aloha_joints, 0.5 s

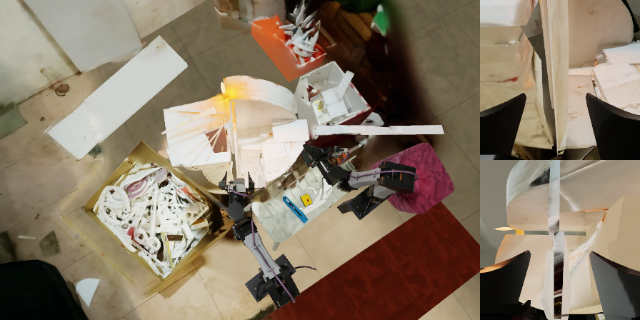R joints 39 92 22 67 48 90, 361 -147 160, 99 -15 -3, -4 -2 -100, 86. L joints -5 81 52 26 32 1, 429 183 265, 80 -60 -4, -60 -80 2, 87. Camera 196 337 1480, 22 -16 -96, -59 -81 0
[-0.091, 1.411, 0.911, 0.453, 0.560, 0.011, 1.00, 0.685, 1.600, 0.382, 1.171, 0.834, 1.577, 0.99]

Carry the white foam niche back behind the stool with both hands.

[-0.039, 1.307, 0.817, 0.446, 0.631, 0.016, 1.00, 0.671, 1.492, 0.287, 1.184, 0.819, 1.567, 1.00]
